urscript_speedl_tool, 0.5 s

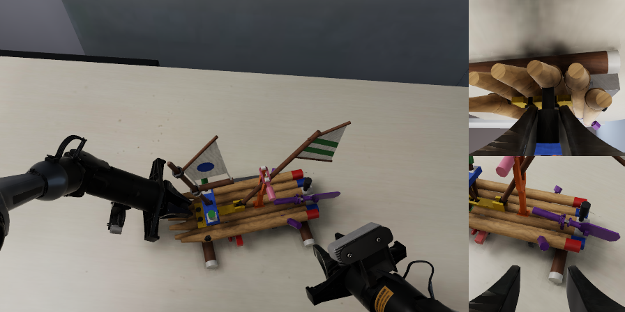R 158 583 207, -34 56 75, 91 0 42, 35. L -101 663 314, 75 66 2, -3 1 100, 16. Camera 734, 0 83 55, 100 0 0

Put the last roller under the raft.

speedl(in_tool([0.000, 0.000, 0.000, 0.00, 0.00, 0.00]), a=5) # right
rq_move(162) # right
speedl(in_tool([0.011, 0.001, -0.006, -0.01, 0.06, -0.03]), a=5) # left
rq_move(255) # left
